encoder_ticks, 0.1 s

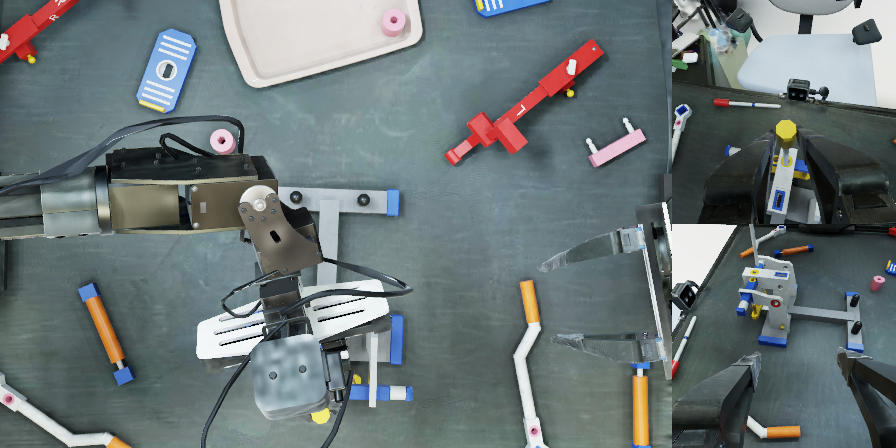R joints 7 -58 74 14 5 -13, -45 -209 185, -16 91 -39, 99 17 -1, 58. L joints 7 14 1 -60 75 99, -130 11 227, -83 -20 -53, -23 97 -1, 14. Camera 3 6 871, 3 -2 -100, 0 -100 2
2129,1390,2895,2202,2110,1900,58,2123,2209,2060,1361,2903,3177,14

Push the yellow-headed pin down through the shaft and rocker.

2129,1390,2895,2202,2110,1900,59,2116,2217,2068,1347,2898,3193,0
